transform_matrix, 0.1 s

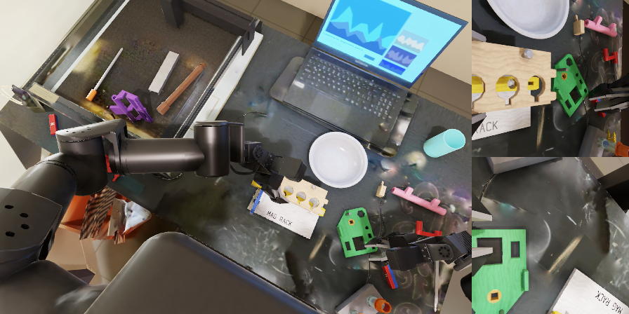R 325 -331 53, -28 36 -89, 77 64 2, 30. L 363 -48 89, 5 -70 -71, -100 -6 -1, 71. Camera 166 16 899, 24 13 -96, 49 -87 0
right matrix: -0.576 0.769 -0.279 0.325 0.678 0.639 0.364 -0.331 0.458 0.020 -0.889 0.053; gripper: 0.030
left matrix: 0.037 -0.998 0.049 0.363 -0.713 -0.061 -0.699 -0.048 0.700 -0.009 -0.714 0.089; gripper: 0.071

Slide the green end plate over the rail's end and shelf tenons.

right matrix: -0.568 0.764 -0.306 0.327 0.669 0.645 0.369 -0.334 0.480 0.005 -0.878 0.049
left matrix: 0.038 -0.998 0.048 0.363 -0.713 -0.061 -0.699 -0.048 0.700 -0.008 -0.714 0.089; gripper: 0.031
